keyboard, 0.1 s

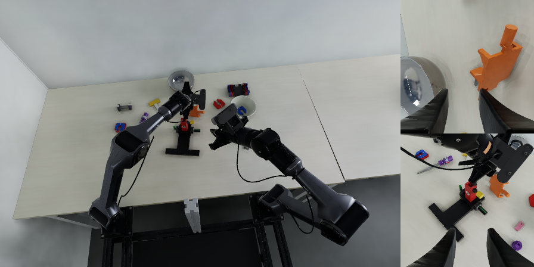R 49 703 396, -53 65 55, 74 3 67, 29. L -64 871 643, 9 81 58, -5 59 -81, 30. Camera 998, -1 88 47, 100 1 0

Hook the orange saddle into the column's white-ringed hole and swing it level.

L> d7 f3 s4 k1 e1 j1
